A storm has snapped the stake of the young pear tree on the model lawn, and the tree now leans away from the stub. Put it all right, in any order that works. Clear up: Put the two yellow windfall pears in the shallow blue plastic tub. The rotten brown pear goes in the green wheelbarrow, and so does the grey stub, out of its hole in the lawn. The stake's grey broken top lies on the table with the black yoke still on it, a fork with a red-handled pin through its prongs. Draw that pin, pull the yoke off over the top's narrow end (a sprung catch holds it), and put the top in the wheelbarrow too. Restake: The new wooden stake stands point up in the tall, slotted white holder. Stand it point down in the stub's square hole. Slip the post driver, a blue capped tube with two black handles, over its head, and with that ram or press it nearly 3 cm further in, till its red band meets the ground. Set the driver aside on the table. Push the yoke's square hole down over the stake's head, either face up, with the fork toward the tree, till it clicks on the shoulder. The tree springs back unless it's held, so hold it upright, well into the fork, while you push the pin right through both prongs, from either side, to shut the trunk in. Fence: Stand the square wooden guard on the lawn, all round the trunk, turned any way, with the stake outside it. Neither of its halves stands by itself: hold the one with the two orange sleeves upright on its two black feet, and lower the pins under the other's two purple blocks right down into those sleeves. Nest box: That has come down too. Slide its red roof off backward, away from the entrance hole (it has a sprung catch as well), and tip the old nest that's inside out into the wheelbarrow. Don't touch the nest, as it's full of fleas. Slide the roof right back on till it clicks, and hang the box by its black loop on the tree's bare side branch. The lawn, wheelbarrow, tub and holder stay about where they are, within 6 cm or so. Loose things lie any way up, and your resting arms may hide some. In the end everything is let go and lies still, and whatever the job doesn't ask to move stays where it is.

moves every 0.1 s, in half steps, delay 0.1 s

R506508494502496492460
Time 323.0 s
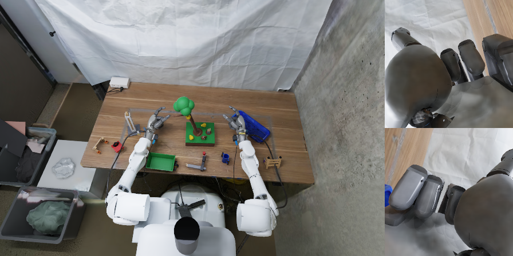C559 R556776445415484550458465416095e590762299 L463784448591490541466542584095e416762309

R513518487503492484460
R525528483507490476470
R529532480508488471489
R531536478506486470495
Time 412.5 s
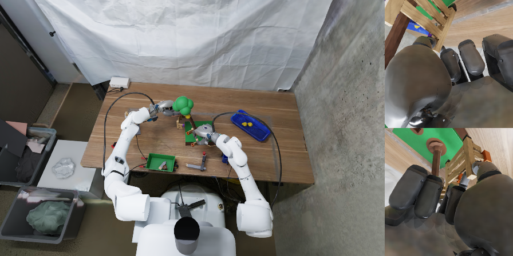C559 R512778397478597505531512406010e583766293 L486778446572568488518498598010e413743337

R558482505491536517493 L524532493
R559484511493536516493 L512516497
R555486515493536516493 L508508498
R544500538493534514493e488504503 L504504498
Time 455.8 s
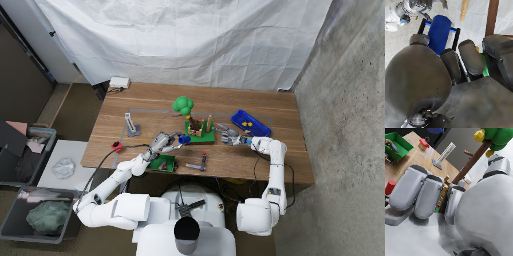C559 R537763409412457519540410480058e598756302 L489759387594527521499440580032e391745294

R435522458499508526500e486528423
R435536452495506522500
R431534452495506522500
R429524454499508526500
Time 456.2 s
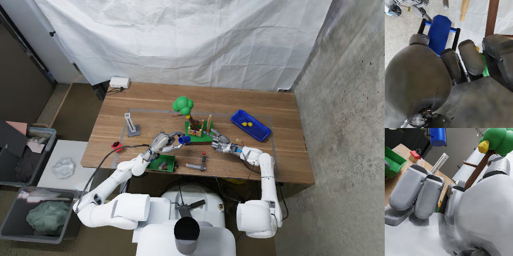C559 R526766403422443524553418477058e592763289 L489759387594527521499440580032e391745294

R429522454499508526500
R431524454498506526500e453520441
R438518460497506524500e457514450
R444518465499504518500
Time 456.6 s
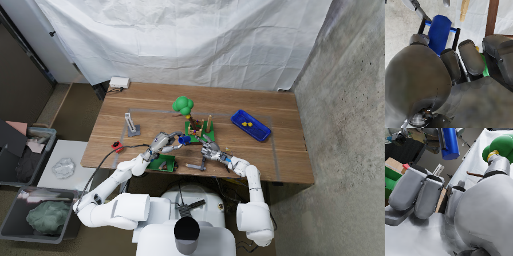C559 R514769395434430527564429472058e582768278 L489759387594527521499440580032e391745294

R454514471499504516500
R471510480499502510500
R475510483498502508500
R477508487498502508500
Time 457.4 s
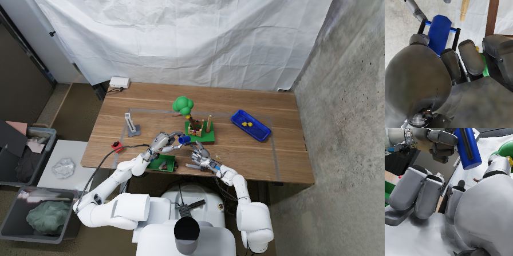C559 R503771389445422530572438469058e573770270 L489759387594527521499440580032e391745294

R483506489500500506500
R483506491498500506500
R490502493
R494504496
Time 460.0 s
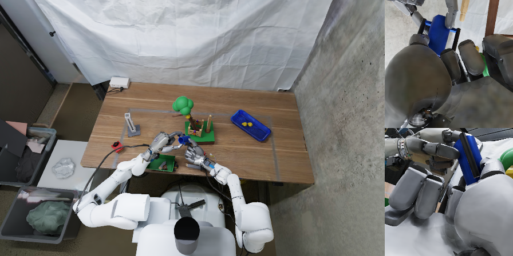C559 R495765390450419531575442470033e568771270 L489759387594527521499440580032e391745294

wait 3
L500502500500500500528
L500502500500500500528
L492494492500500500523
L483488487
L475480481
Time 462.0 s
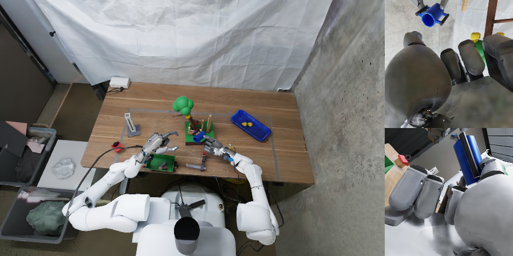C559 R518761396425434501556435449034e589765282 L482752382594526521499439580054e385737289

R530478532530498472490
R530478532530498472490
R530478534530498472490 Le506508492
R530476534531500474490 Le506508492
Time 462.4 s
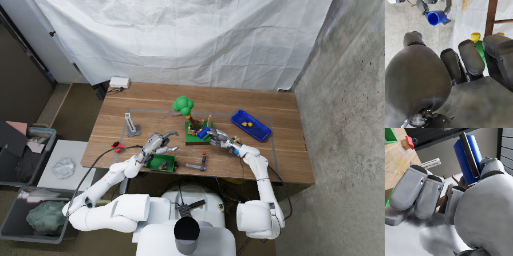C559 R523758401414451488545437436034e595761289 L482752381594526521499440580054e385737289

R530476534531500474490
R530478532530498472490
R530478534530498472490
R530476536530500472490
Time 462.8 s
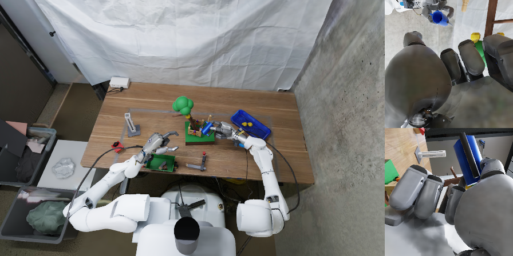C559 R528754407407471479535445424034e600757296 L482752382594526521499440580054e386738288

R530476534531500474490
R530476532531500474490
R532478534530500472490
R532476534530498472490
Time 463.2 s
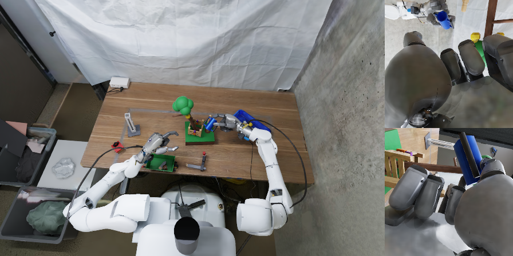C559 R534751413404493474526456414034e603752302 L482752382594526521499440580054e386738288

R532474534530498472490
R530474536531500474490
R530474534531500474490
R532476534531500474490
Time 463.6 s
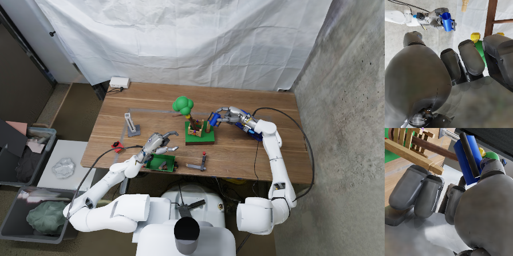C559 R539747419405517474521470407034e606747308 L482752382594526521499440580054e386738288

R532474534531500474490
R530474534531500474490
R512476531530500472490
R496478528530500472490
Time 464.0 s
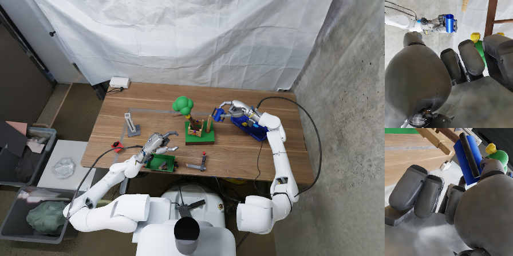C559 R543744424410539479517487402034e608742313 L482752382594526521499440580055e386738288

R471480522529498474490
R459482516527498478490
R465486510519498485490
R470492508515500487490
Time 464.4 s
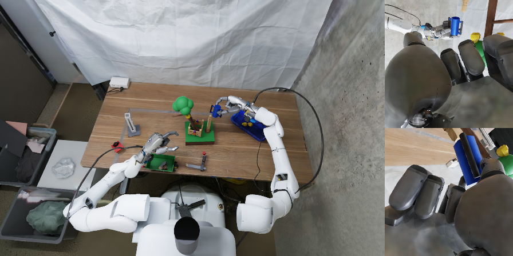C559 R538742428419557486517501402034e608740316 L482752382594526521499440580055e386738288

R475498509515500487490
R476498507513500489490
R482498507512500493490
R488500507508500496490
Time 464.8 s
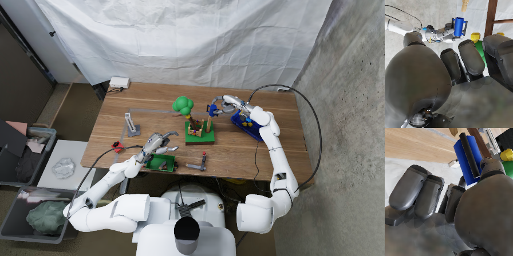C559 R533742429424564491518508402034e607740317 L482752382594526521499440580055e386738288

R494506504
R498508504
R498510504504500500490
R500512504
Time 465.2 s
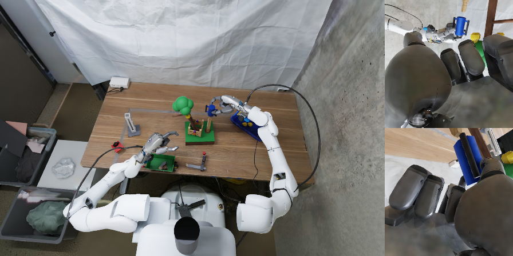C559 R531744429425566493519511402034e607740317 L482752382594526521499440580055e386738288

R500506504
R502502504
R502498504
R504498504
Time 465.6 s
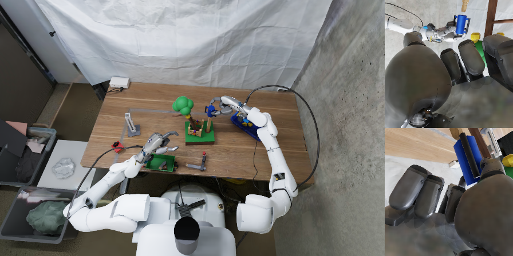C559 R531745429425566493519511402034e606741317 L482752382594526521499440580055e386738288

R504498504
R502498504
R502498504
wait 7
R500510500
R500522500500500498490
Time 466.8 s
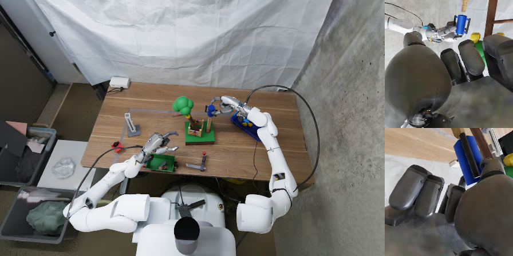C559 R531745430425566494519512402034e606741317 L482752382594526521499440580055e386738288

R498536498
R498542498
R498544502
R500542506
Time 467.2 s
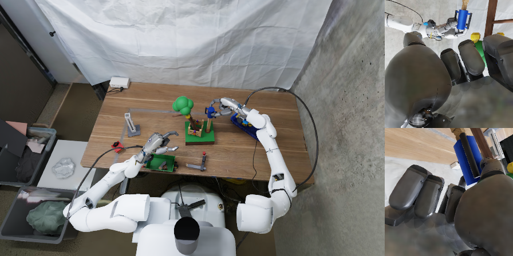C559 R531751430426566494519512403034e606742317 L482752382594526521499440580055e386738288

R498540508
R498540508
R498538506
R498538504
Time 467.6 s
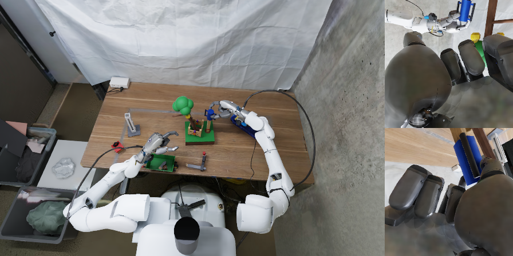C559 R531759432425566494519512402034e604743318 L482752382594526521499440580055e386738288

R500538500496500498490
R500536498
R500534496496500498490
R502540496494500496490
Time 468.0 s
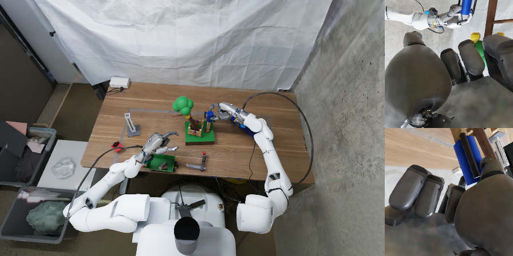C559 R531764433425566493519511402034e602744318 L482752382594526521499440580055e386738288

R502548494494500496490
R504556492494500494490
R503558490492500494490
R503558488492500494490
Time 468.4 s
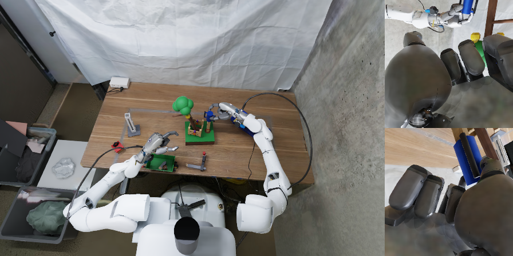C559 R531765433425566494518512402034e602744319 L482752382594526521499440580055e386738288

R503552488494500494490
R503556488492500494490
R503558488492500494490
R503560486490500495490
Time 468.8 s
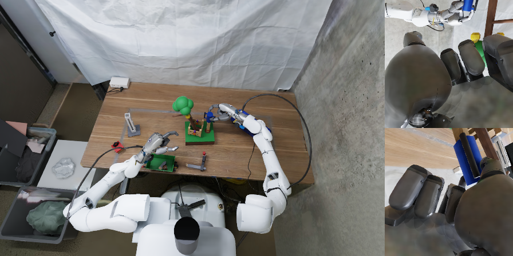C559 R531768433425566494518512402034e601745319 L482752382594526521499440580055e386738288

R503554486492500494490
R503548488492500494490
R503544488492500494490
R503542488492500494490
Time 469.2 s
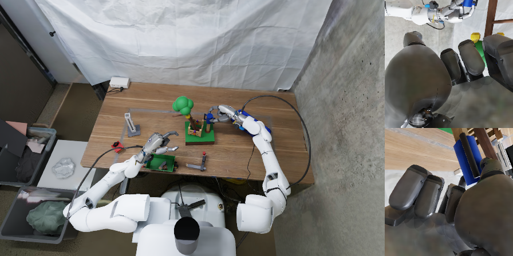C559 R531770433425566494518511402034e601745319 L482752382594526521499440580055e386738288

R503540488494500494490
R503540488494500494490
R503540488492500494490
R503540488492500494490
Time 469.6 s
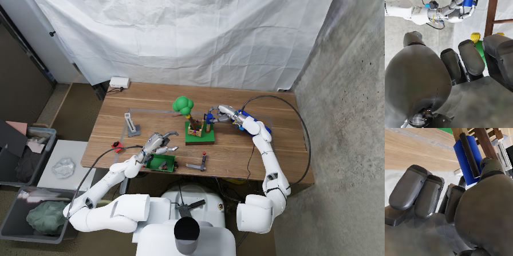C559 R531771433425566494518512402034e601745319 L482752382594526521499440580055e386738288

R503540488492500494490
R503540488492500494490
R503524488494498496490
R503510490496498498490
R504496492500498498490
R504484496
R504472500
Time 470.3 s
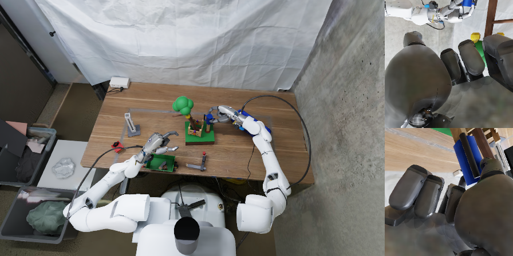C559 R531770432426567493519510402034e601745319 L482752382594526521499440580055e386738288

R504462502502500502490
R504450502
R504444500
R502438502
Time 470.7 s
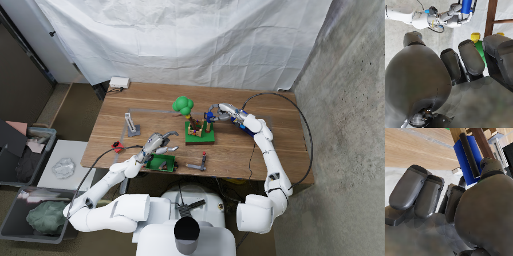C559 R531763432425566493519511402034e603744318 L482752382594526521499440580055e386738288

R502438502
R508440498500502500490
R512440495
R533456480500514498490
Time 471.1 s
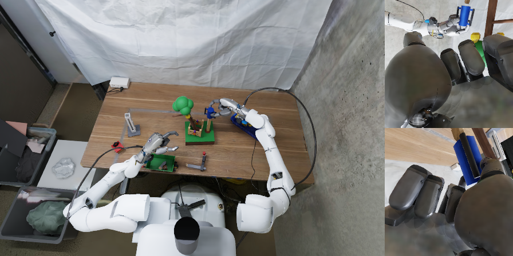C559 R531752432425566493519511402034e605742317 L482752382594526521499440580055e386738288

R552470465500522498490
R544492463500516498490
R544506461498518498490
R554506457498524500490
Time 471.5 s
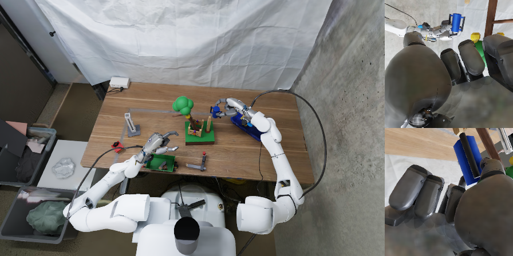C559 R539746427425566503507512401034e612741307 L482752382594526521499440580055e386738288

R557504453500524498490
R549532455498520498490
R544554459496518500490
R534554468496514500490
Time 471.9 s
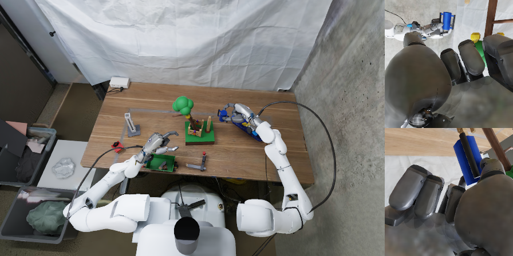C559 R549747420426566515492513401034e617741293 L482752382594526521499440580055e386738288

R527562474496510498490
R523568479498508498490
R521574479498508500490
R523576479498510500490
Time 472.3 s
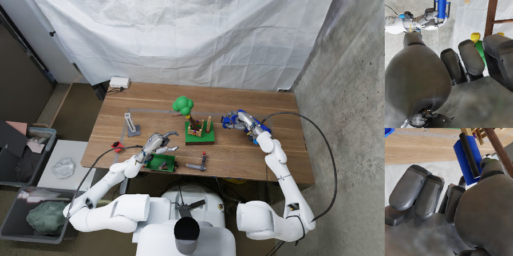C559 R554758416428566520484512402034e617743283 L482752382594526521499440580055e386738288

R523578479498510500490
R523576479496510500490
R521576479496510500490
R519578477498508500490
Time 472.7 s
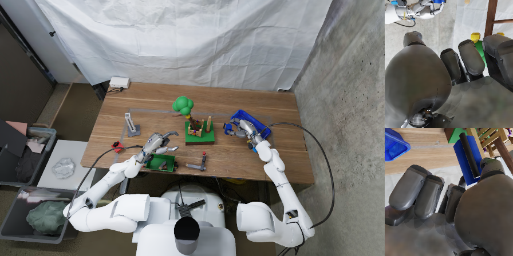C559 R559771413430567525477512403034e615745277 L482752382594526521499440580055e386738288

R519578477498508500490
R519578477496510500490
R519576477498510500490
R517574477498508500490
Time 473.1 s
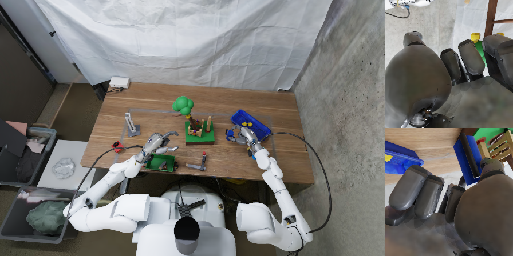C559 R563785410432567530471512405034e613748272 L482752382594526521499440580055e386738288

R519578479496508502490
R517572481498508502490
R513562483498506500490
R505542486
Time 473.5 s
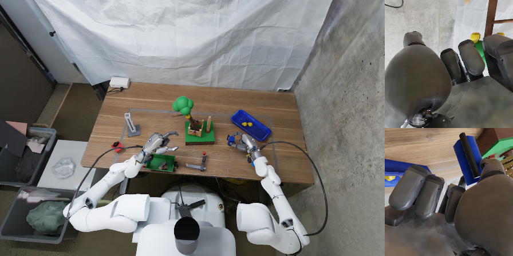C559 R567798407433566533465512407034e610750269 L482752382594526521499440580055e386738288

R504534492
R502530494500502500490
R502530496
R498522496
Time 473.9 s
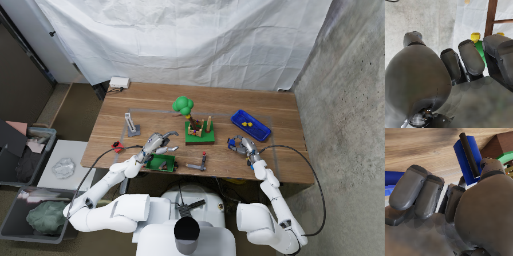C559 R568804406434567534464512407034e608751269 L482752382594526521499440580055e386738288

R500518498
R500514500
R498516500
R498516500
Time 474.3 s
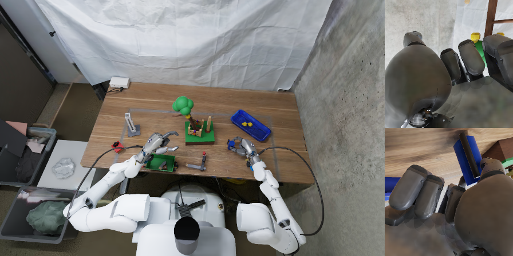C559 R569808405434567534464512408034e608752269 L482752382594526521499440580055e386738288

R498516498
R498508498
hold
hold
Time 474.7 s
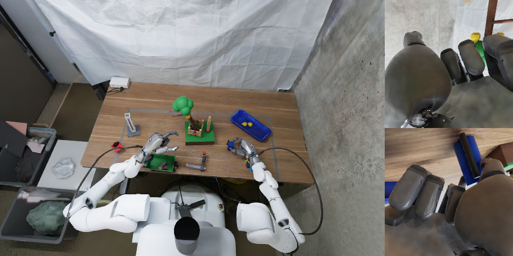C559 R568810405434567534464511408034e607753270 L482752382594526521499440580055e386738288

hold
R498500500500500500522 L516524497499502510484
R498500500500500500522 L532546492497502518484
R494494500500500500518 L539556490495504522493
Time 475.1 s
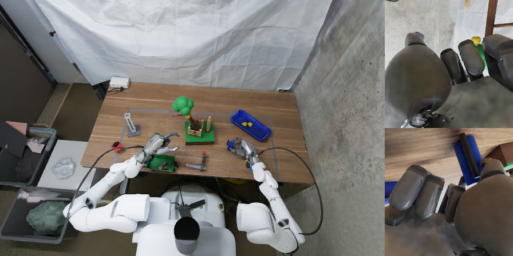C559 R568810405434566534464512408040e607753270 L484755381593531520502440580044e386738288

R494490498 L541556490495504522500
R494488498 L543558489495504522500
R498496498 L528532494497502512500
R498492498 L528532494497502514500
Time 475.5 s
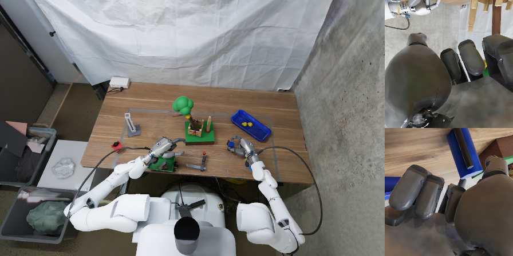C559 R566807406433566535464512408049e607753269 L492767379588545517513444582040e386739288

R496488496 L534548494497502520500
R492480498 L543556489495504522500
R492484498 L540556492493504522500
R494484496 L538556494496502526500
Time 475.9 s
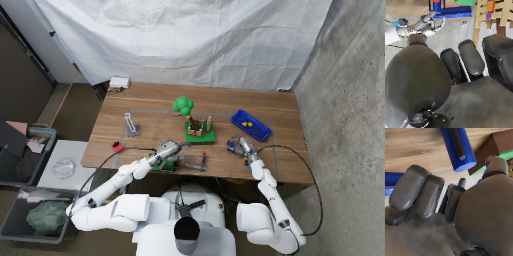C559 R565803406433566535464512408049e608752269 L498778378580558514523450583040e387740289

R496490496 L530548494495500522500
R500498496 L528548494493500522500
R504504496 L526558495494500528500
R506508498 L522542497495500520500
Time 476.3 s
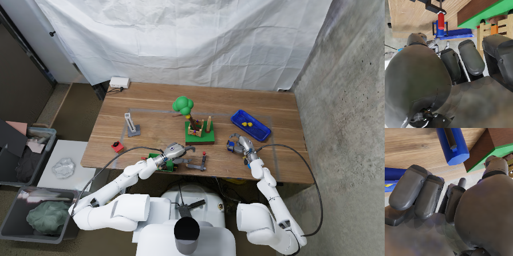C559 R563800406433566535464512408049e608752268 L503790377567573510532459585040e389742289

R504508498 L522542497493498522500
R504508498 L520556499492496531500
R504506498 L518532495495498518500
R504506498 L512524495493494518500
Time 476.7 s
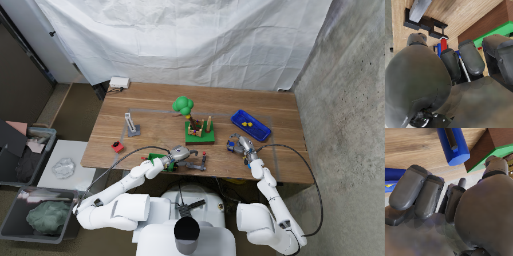C559 R563800406433566535464512408049e608752268 L506801376553585507537469588040e391746290

R502504498 L502536500490490527500
L508520498493494516500
L508512496493494514500
L500518498489492521500
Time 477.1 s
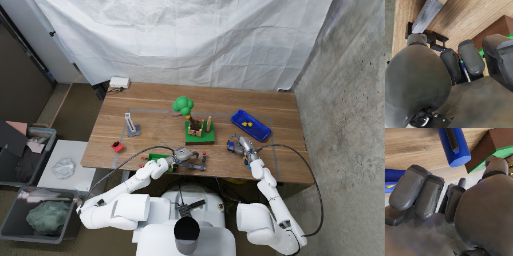C559 R564801406434566534464512408049e608752268 L507807376539592505536480591040e394749291

L504512496491492517500
L502504494491490513500
L495502490489488513500
L497498488489488513500
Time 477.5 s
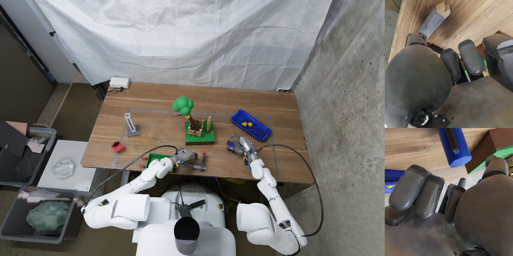C559 R564801406434566534464512408049e608752268 L505811375526596499531492595040e397752291

L500496492492492508500
L502496492490492507500
L494498492489488511500
L500494496492492506500
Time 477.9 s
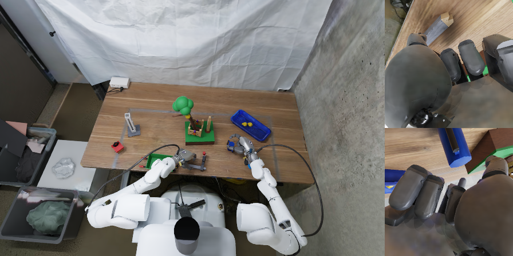C559 R564801406434566534464512408049e608752268 L503811373519598494524502597040e400754292

L508494496
hold
hold
hold
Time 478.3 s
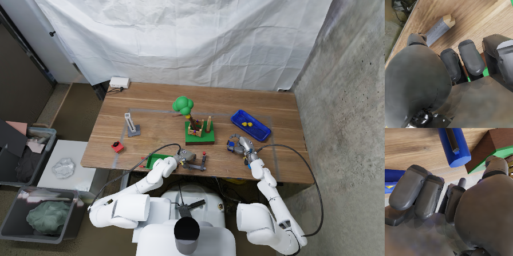C559 R564801406434566534464512408049e608752268 L504811373517598492522504597040e402756293

hold
L502510500
L504520500
L504530498
L504530496
L502526496500500502500
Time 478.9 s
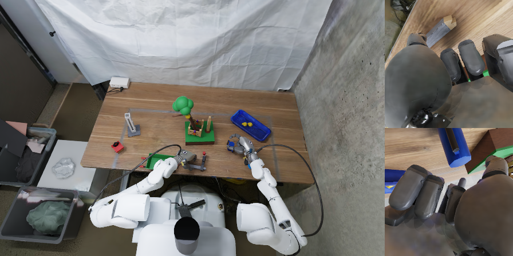C559 R564801406434566534464512408049e608752268 L504814373518598492522504597040e403757292

L502520496
L504516496
L502516496
L502518496
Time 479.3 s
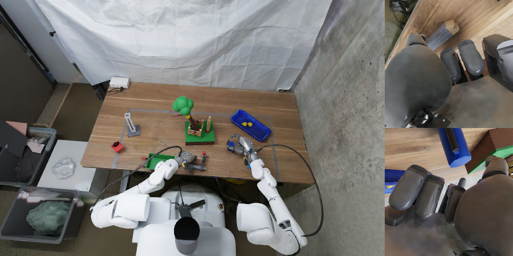C559 R564801406434566534464512408049e608752268 L505817373517598493522503598040e404757292

L502518496
L502514496500502502490
L500508498500502500490
L500504498500500500466
